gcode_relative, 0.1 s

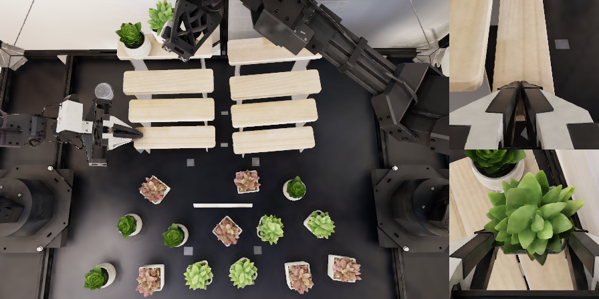R 328 92 250, 17 55 -82, 95 -31 -1, 48. L 170 205 65, 2 -92 -38, -100 -2 -1, 0. Camera -4 -4 713, 21 0 -98, 0 -100 0

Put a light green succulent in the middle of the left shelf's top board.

T1 G91 G1 X-0.2 Y1.7 Z-2.7 A0.0 B0.0 C0.0 S29.4
T2 G91 G1 X0.0 Y0.4 Z0.0
